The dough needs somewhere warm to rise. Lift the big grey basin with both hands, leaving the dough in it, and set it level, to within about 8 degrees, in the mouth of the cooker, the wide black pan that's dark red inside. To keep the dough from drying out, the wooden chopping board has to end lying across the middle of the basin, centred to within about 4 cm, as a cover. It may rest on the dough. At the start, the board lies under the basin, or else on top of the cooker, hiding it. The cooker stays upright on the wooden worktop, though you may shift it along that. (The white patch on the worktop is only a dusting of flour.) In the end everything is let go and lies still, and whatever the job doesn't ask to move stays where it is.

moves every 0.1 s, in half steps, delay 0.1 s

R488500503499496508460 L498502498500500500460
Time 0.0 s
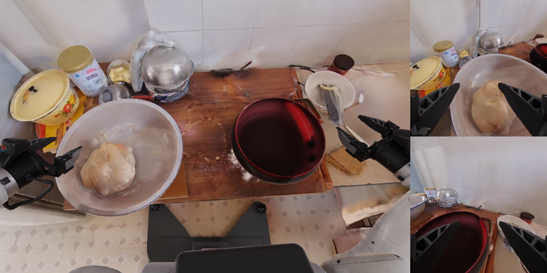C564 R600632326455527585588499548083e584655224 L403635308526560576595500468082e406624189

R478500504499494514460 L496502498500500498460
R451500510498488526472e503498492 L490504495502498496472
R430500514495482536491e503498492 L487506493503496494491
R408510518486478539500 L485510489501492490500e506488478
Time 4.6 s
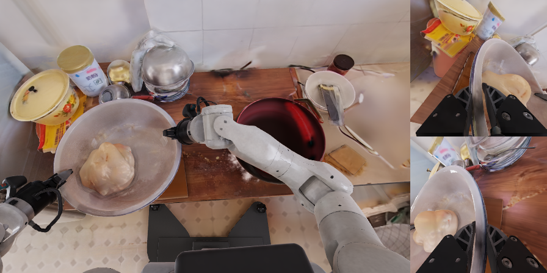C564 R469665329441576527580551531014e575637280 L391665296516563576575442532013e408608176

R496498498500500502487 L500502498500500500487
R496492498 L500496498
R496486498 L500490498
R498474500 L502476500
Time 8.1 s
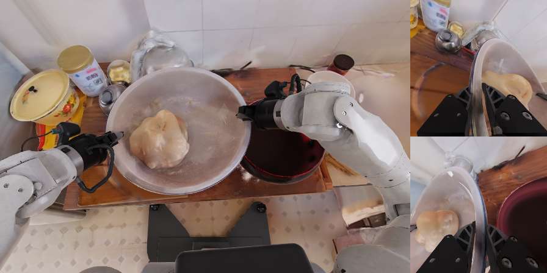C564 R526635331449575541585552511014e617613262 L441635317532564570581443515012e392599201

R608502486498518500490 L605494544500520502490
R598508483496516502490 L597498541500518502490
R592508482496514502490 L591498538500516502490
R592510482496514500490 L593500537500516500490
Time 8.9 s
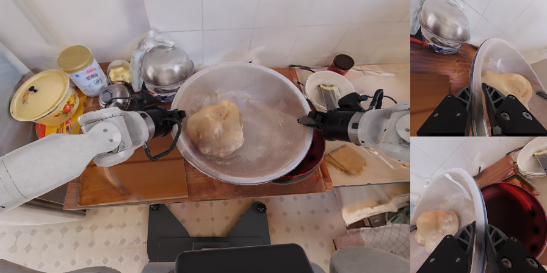C564 R570635327460575552585552490014e626564226 L484635333548565559582444495012e394578247

R598504487498514504490e475456466 L607492542504516500490
R597504491498514504490e478464474 L607492540504514500490
R597506491498512504490 L607492536504512500490
R583516491498510504490 L592502530504508500490e572478567
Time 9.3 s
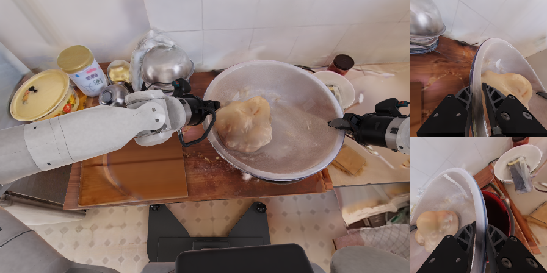C564 R591635325465576555584552482014e622556219 L507635340554566553582444487012e407573267

R569522494498508504490 L576510527504506500490e566480552
R541532496497506506490 L546518520
R520536498 L527524516
R506532497 L511522513502502500490
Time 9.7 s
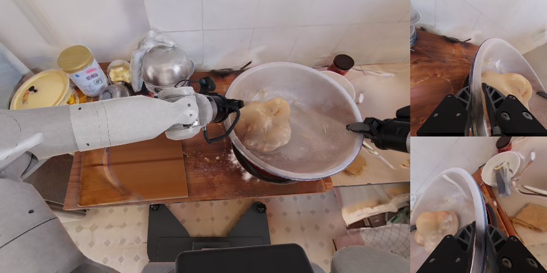C564 R604639325468576557583552478014e622556218 L521639343556566551581444483012e418571277

R500526496 L505518510
R498522498 L501512510
R498520496 L503510508e512486505
R498516498 L501506508e514482503
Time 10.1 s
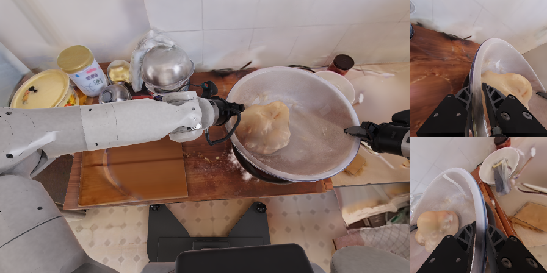C564 R605644324467576557582552478013e623558220 L522644343556566550581444483012e420572279

R496514498 L499502510
R494516497 L499504510
R492520497 L497508510
R492516497 L497506510
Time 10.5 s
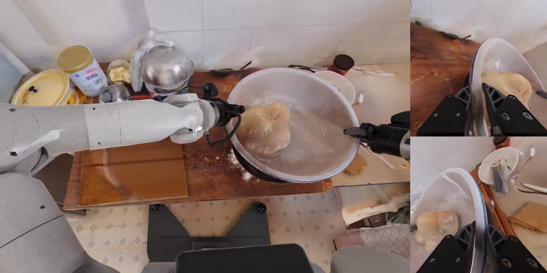C564 R606645325468575557582552478014e623559220 L523645343556565550581444482013e422571280

R492512497 L497504510
R492510497 L497502510
R490510497 L497502510
R490508497 L497502510
R490508497 L497500510
R490510497 L497500510
R490510497 L497502510
R492508497498500504527 L497500510504498500528
R492508497498500504527 L495500510504498500528
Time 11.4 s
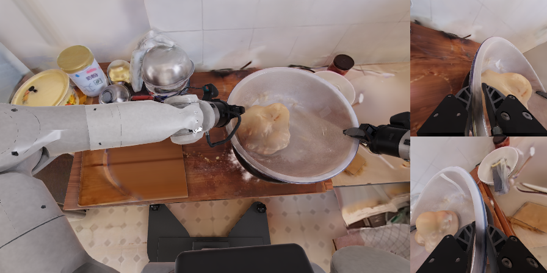C564 R606646325468575557582552478017e623559220 L523645343557565551581443482016e422571280

R494508495498500502519 L491504509502498502520
R499510492 L485512509
R507498489 L481502508e500486496
R515484491 L481490506e495480491
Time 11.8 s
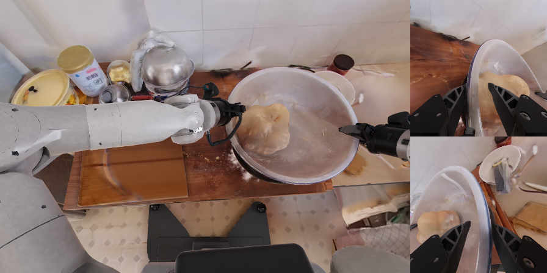C564 R605646325466575557582553478039e623559220 L523645344557564552580443482039e421570279

R531450493 L471460509
R541422492 L459444510
R526404496502496496540 L447444507502500502540
R500400500503490494540 L438454496502502502540
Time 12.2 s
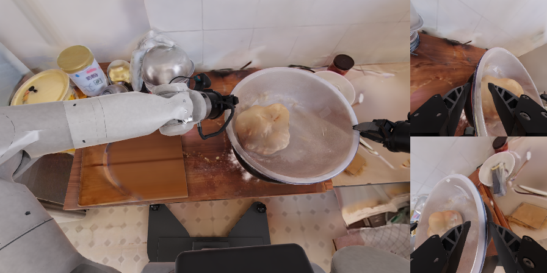C564 R610635322466576556582553478047e621555217 L516636346557564552581444482046e417566275

R460428500503484494528 L433480486504504504528e446508453
R432462498503482494509e478464502 L434504478503506506509e448518453
R399488489499474492500e479464510 L427518465503510506500
R383500485497470490500 L415520462505512509500
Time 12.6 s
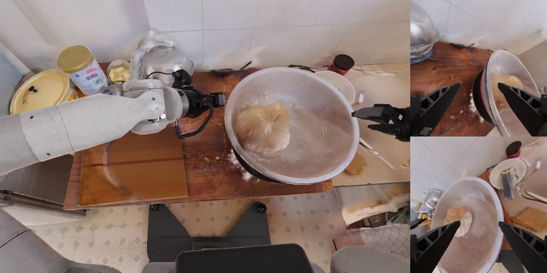C564 R600623322463576552586550489081e617549215 L502633342557565551582447476081e406567264

R373502487499464490500 L409522460507512511500
R371502486499462488500 L409520458507512511500
R369502486499460486500e494482548 L409520458507514511500
R369502484499458486500e491476559 L411520460509514511500
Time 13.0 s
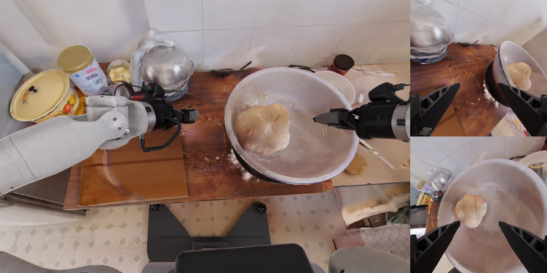C564 R574623320457580542590542511081e616547221 L483637334556567549583456465081e395573248

R373504485499456486500 L411520460509514511500
R371504486499456488500 L411520460509516511500
R371504484499458488500 L409518462509514511500
R371504484499458486500e436448591 L409520462507514511500
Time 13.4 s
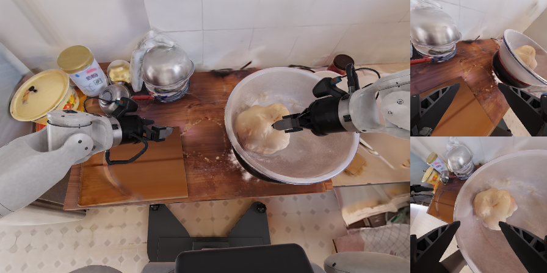C564 R547622317454584529586534538081e613542236 L464641325556568547581466452081e389584229

R371506484497458486500e415442591 L409520464507512511500
R373506485497460486500 L405518465507510511500
R373504487499466488500 L407516465507510509500
R373504487501468490500 L407518465507510507500
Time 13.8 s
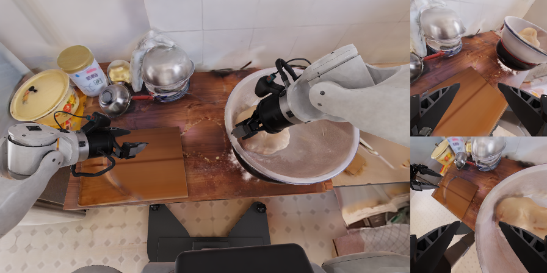C564 R521623314456589515575527561081e596532253 L445645317556570544577476441081e389596213

R373504487501470492500 L405522463505508507500
R373504487499476492500 L403520463505506507500
R377520489499486494500 L405522463
R378534489500494498500 L405524463
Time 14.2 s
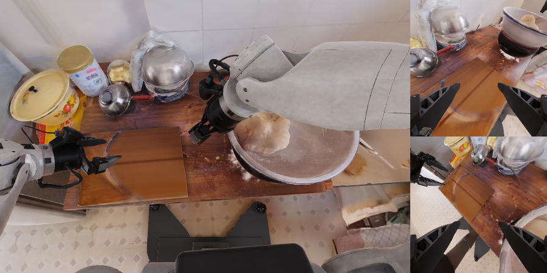C564 R494624312459591507564523574081e574528265 L426649309556571543573483434081e392602202

R403568489 L405530463
R422594491 L405534463
R457618492 L409544464
R478626494e465568573 L411552464
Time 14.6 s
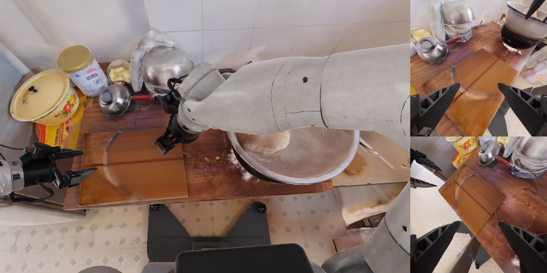C564 R475638310459591507563522575081e556533275 L407655301556571544573483434081e393602197

R498634496e479578574 L421568467
R499634490 L430578472
R503622492 L452580478
R505608494 L467580485
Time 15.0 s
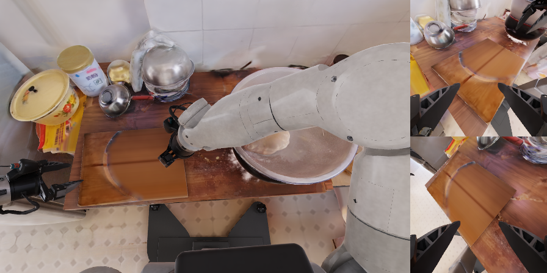C564 R473664310459591507562522575081e549547287 L393668295556571544574483434081e393601199

R504576498e489556531 L483558490
R504550496e498540522 L490536495e497506510
R500522500 L496516500e500508504
R502508500 L496506500
